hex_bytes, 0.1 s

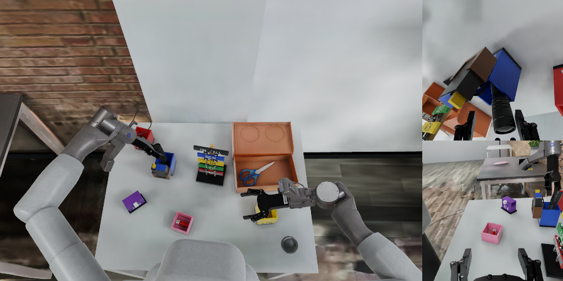R 115 1024 273, -96 26 -7, -5 9 99, 70. L -206 1084 497, 51 86 1, -57 33 75, 59. Camera 1214, 0 89 45, 100 0 0

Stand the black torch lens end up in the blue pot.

80080080080080080000081080677F80080080025D
